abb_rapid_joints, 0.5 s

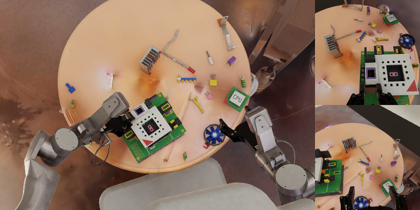R joints -59 18 1 -127 8 12 -3, 259 -233 234, 80 12 -59, 16 -99 1, 70. L joints -10 36 43 -94 -6 24 -39, 362 40 173, 21 -68 -70, -96 -29 0, 23. Camera 113 32 1304, 22 -7 -97, -30 -95 0
T_ROB_R: MoveAbsJ [-59.2,17.7,0.7,-126.9,8.0,12.2,-2.5], vmax, fine, tool0;
T_ROB_R: g_MoveTo 70.2;
T_ROB_L: MoveAbsJ [-10.1,36.0,43.2,-94.3,-5.9,23.5,-38.6], vmax, fine, tool0;
T_ROB_L: g_MoveTo 22.8;

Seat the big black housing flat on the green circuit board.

T_ROB_L: MoveAbsJ [-11.3,33.5,46.0,-86.9,-3.9,16.4,-39.4], vmax, fine, tool0;
T_ROB_L: g_MoveTo 8.2;
